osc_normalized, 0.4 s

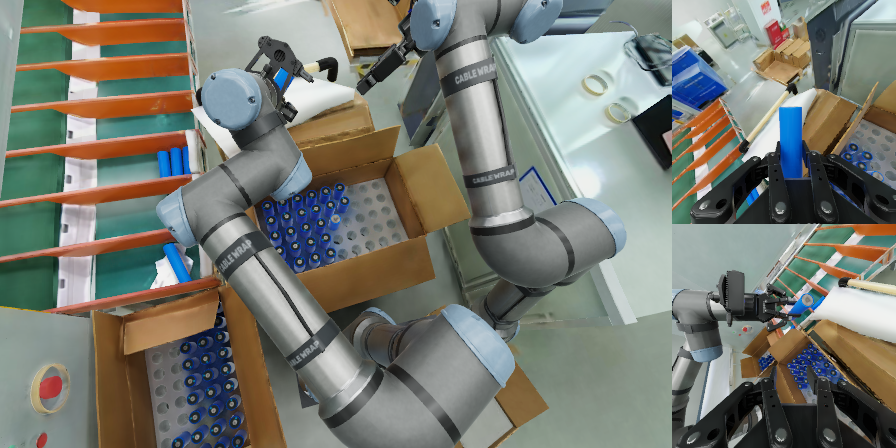R 551 -2 580, -21 73 -65, 71 -35 -61, 50. L 613 175 510, 65 -24 -72, -61 -73 -31, 35. Camera 96 220 1083, 32 -18 -93, -23 -97 11

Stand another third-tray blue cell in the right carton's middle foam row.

[0.000, 0.000, 0.000, 0.000, 0.000, 0.000, -0.14, -0.337, -0.379, 0.023, 0.018, -0.173, -0.185, 1.00]
